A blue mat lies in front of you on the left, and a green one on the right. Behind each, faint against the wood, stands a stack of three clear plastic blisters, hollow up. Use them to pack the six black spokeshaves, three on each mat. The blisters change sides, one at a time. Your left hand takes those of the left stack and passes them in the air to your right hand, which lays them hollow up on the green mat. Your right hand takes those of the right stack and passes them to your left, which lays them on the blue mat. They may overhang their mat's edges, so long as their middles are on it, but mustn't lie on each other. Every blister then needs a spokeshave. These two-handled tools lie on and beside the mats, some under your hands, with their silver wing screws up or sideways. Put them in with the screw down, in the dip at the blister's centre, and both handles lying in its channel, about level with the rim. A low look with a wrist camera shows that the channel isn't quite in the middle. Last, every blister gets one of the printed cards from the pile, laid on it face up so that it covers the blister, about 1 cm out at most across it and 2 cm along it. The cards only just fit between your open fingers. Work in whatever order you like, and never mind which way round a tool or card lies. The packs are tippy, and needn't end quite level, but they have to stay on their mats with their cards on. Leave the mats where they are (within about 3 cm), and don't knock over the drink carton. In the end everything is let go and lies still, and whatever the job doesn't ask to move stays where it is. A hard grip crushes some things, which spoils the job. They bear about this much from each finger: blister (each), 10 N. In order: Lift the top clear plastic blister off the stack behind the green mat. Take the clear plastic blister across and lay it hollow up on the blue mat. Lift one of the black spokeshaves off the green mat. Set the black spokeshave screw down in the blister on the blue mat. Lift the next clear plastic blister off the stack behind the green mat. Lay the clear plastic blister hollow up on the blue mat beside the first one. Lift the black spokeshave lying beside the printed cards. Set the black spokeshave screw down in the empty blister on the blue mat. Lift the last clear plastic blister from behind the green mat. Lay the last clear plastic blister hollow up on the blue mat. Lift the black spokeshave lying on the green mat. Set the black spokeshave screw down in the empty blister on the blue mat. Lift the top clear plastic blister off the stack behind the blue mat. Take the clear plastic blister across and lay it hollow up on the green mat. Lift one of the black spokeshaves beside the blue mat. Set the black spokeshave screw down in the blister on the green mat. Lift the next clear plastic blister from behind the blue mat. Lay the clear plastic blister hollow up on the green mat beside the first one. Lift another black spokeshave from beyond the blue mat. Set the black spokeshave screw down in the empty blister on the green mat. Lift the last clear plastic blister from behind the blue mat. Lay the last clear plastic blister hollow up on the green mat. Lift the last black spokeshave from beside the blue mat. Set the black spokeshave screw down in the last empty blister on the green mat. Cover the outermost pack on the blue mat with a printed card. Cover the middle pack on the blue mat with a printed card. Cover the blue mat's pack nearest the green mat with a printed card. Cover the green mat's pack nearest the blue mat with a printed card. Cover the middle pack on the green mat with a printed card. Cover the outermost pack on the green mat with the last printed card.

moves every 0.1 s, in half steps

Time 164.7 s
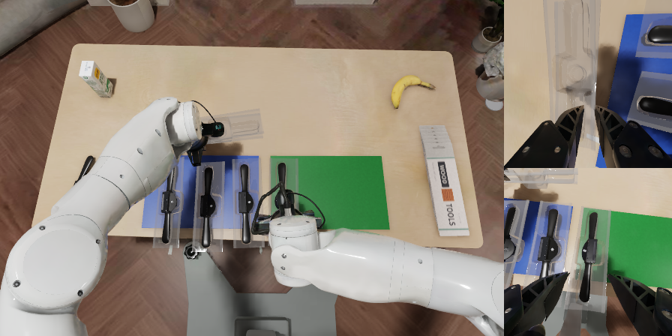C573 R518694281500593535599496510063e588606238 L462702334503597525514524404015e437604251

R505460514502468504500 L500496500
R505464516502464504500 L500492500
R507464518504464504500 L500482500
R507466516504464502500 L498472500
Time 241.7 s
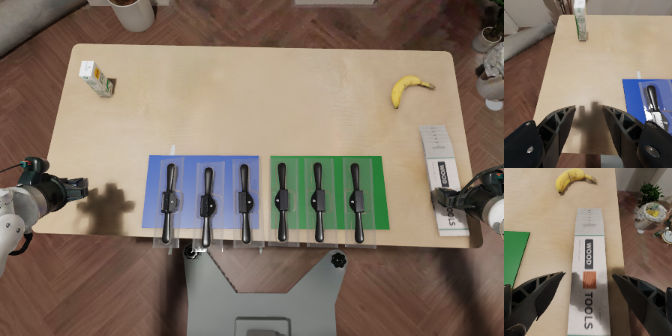C573 R628700299503586550600497501079e622608198 L394680300500586550600500500042e384602193

R500506500
R498504498
R498504498
R500504498
R500504498
hold
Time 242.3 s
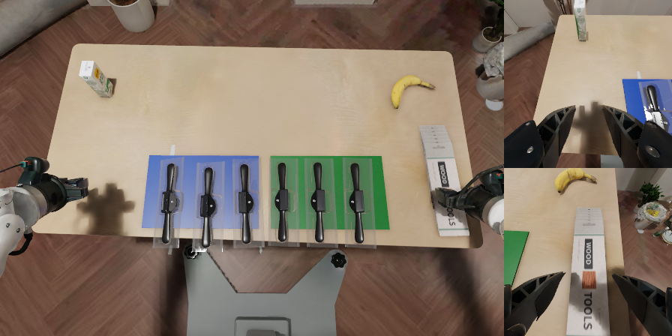C573 R628701299503587550600497501079e621608198 L394680300500586550600500500042e384602193

hold
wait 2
R500504500
R500508502
R502518504
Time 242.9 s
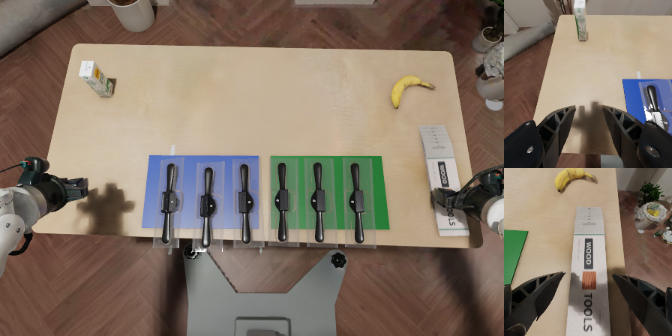C573 R628702299503586550600497501079e621609199 L394680300500586550600500500042e384602193

R502524506500498500500
R502526502
R502522502
R502516502
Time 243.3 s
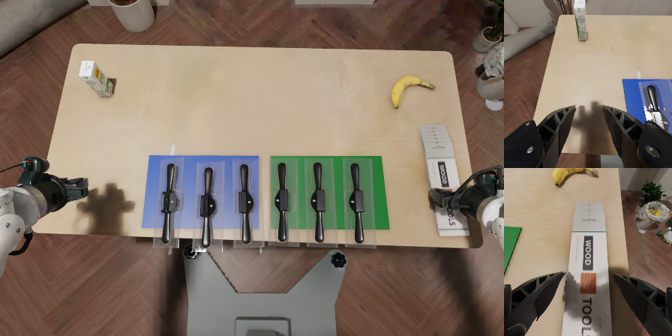C573 R629706300502586550600496502079e620610201 L394680300500586550600500500042e384602193

R500514500
R500512500
R500512498
R500510500
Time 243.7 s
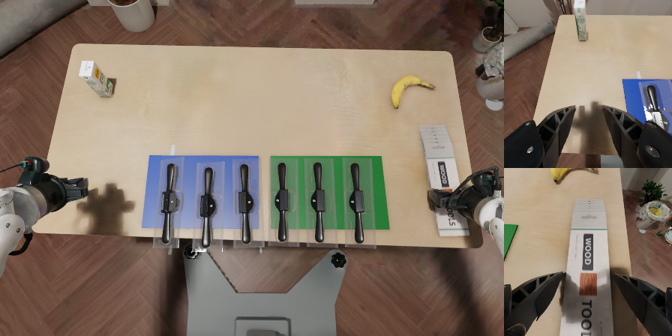C573 R629708300502586550600496502079e620611202 L394680300500586550600500500042e384602193

R498510500
R498510500
R500506500
hold
